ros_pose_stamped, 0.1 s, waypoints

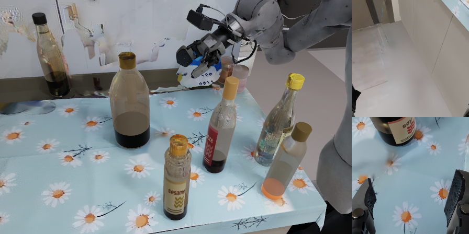R 452 -231 165, 80 22 -55, 26 -97 -2, 79. L 356 451 180, 90 -36 -25, -37 -93 2, 121. Camera 633 402 546, -19 -74 -65, -98 20 6
right_pose: {position: {x: 0.4519, y: -0.2307, z: 0.1650}, orientation: {x: -0.874, y: -0.110, z: -0.467, w: 0.068}}
right_gripper: {position: 0.0790}
left_pose: {position: {x: 0.3558, y: 0.4513, z: 0.1796}, orientation: {x: 0.779, y: -0.142, z: 0.598, w: 0.121}}
left_gripper: {position: 0.1206}

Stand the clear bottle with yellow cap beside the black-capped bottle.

right_pose: {position: {x: 0.4429, y: -0.2230, z: 0.1703}, orientation: {x: -0.859, y: -0.157, z: -0.480, w: 0.091}}
right_gripper: {position: 0.0620}
